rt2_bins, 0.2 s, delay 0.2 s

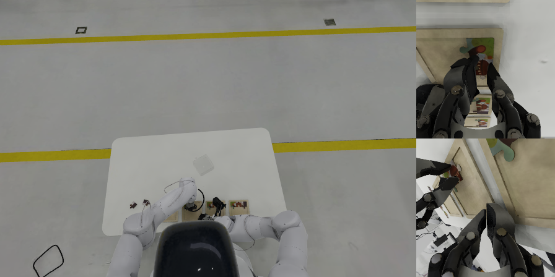R 357 12 12, 41 55 -73, -44 -58 -69, 0. L 431 53 16, -1 -1 -100, 100 -2 -1, 10. Camera 27 -28 1445, 50 -2 -87, -7 -100 -1

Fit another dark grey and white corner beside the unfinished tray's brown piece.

0 128 128 128 128 128 128 255 128 128 129 129 128 130 186
